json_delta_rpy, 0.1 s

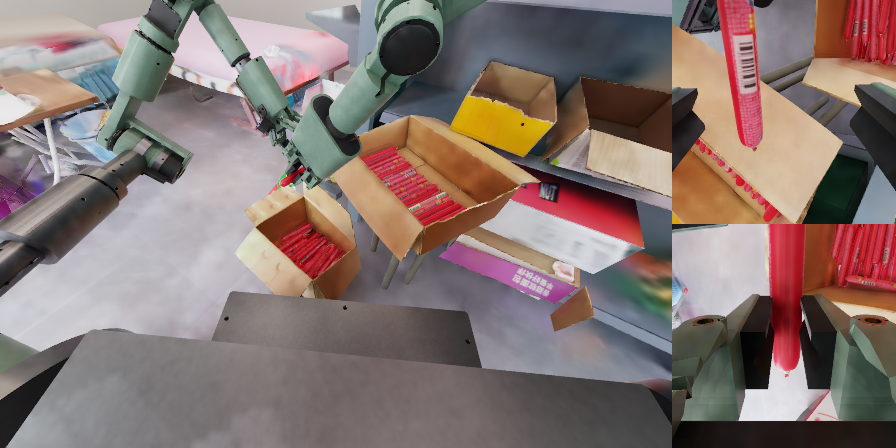R 486 126 553, 36 50 -79, -50 -62 -61, 13. L 558 122 552, -29 -54 -79, 48 64 -61, 72. Base. Head 5 52. Camera 108 5 876, 61 6 -79, 9 -100 0

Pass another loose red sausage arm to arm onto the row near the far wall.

{"right": {"position": {"x": 3.6, "y": -10.3, "z": 7.6}, "rotation": {"roll": -0.2, "pitch": 0.5, "yaw": -1.6}, "grip": 0.00}, "left": {"position": {"x": 0.2, "y": 8.5, "z": -12.2}, "rotation": {"roll": 2.4, "pitch": -1.8, "yaw": 0.2}, "grip": 0.99}}
